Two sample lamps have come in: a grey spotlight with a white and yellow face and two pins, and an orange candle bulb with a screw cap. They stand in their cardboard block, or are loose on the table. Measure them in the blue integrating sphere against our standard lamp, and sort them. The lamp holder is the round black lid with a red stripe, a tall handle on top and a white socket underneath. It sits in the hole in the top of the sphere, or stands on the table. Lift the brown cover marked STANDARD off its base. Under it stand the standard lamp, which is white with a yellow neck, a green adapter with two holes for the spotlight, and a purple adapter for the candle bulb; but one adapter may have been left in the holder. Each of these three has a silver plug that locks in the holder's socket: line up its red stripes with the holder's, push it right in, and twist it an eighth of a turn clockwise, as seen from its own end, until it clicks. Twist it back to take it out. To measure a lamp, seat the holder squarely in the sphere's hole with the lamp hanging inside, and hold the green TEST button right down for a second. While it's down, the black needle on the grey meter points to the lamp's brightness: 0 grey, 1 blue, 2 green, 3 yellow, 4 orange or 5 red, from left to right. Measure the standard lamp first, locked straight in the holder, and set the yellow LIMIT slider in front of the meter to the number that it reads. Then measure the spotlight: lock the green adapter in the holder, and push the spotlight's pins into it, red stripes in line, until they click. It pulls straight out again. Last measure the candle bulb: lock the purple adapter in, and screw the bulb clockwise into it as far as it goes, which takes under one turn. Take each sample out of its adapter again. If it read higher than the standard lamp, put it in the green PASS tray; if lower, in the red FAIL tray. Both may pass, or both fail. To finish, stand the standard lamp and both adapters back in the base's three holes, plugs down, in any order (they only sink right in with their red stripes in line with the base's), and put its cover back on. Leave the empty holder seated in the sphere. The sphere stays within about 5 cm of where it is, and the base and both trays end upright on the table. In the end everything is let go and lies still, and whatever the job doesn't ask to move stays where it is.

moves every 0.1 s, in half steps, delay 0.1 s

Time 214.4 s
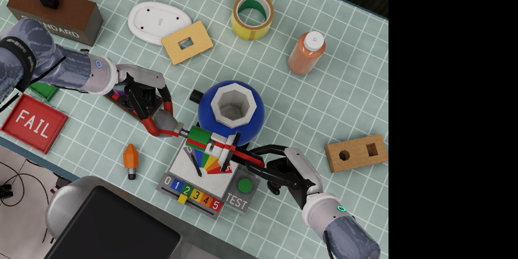C578 R526703281410501544531572562025e576639184 L489705296562532428534571562045e437606266

L515500495
L513500496
L513500494
L516498492
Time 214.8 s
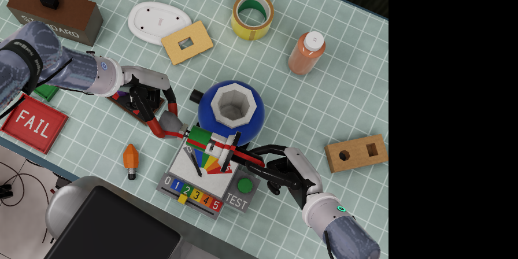C578 R526703281410501544531572562025e576639184 L491705296562533429534571562045e438606265

L516498492
L509500496
L504500498
L504500498
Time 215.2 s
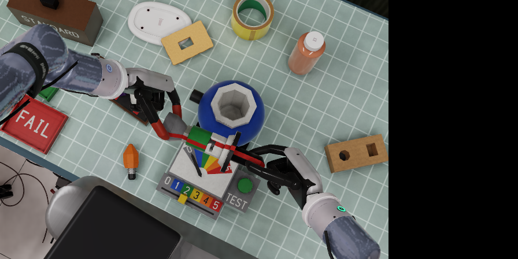C578 R526703281410501544531572562025e576639184 L492705295562533429534571562045e439606265

L504500498
L504500498
L504498498
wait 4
L502500499500500500529
L502500499500500500529
L502500499500500500522
L495502503501500502507
